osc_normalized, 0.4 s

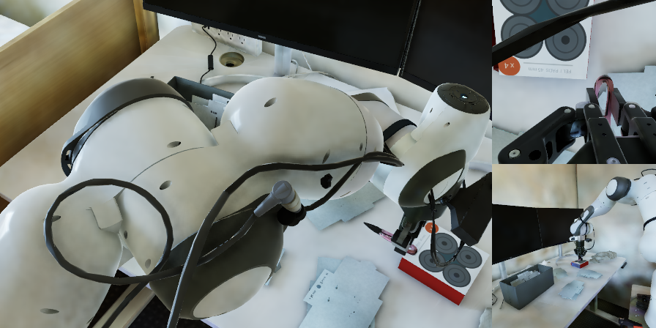R 542 -390 97, 0 1 -100, -97 24 0, 19. Camera -72 -336 915, 62 25 -74, 38 -93 0

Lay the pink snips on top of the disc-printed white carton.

[0.091, -0.280, -0.015, 0.003, 0.003, 0.021, 1.00]
